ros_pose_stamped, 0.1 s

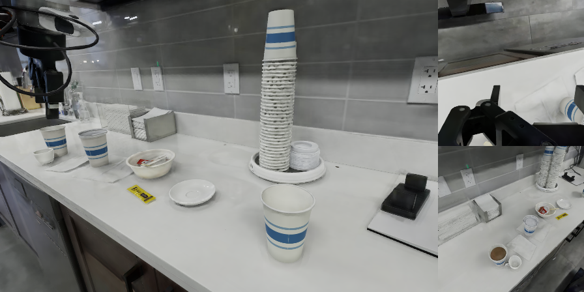R 326 37 252, -10 31 -95, 16 94 29, 84. Camera 133 -581 337, 75 57 -34, 59 -80 -5
pose: {position: {x: 0.3260, y: 0.0369, z: 0.2523}, orientation: {x: -0.070, y: -0.984, z: -0.151, w: 0.061}}
gripper: {position: 0.0837}

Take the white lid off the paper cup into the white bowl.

pose: {position: {x: 0.3688, y: 0.0804, z: 0.2248}, orientation: {x: -0.212, y: -0.969, z: -0.128, w: 0.017}}
gripper: {position: 0.0865}
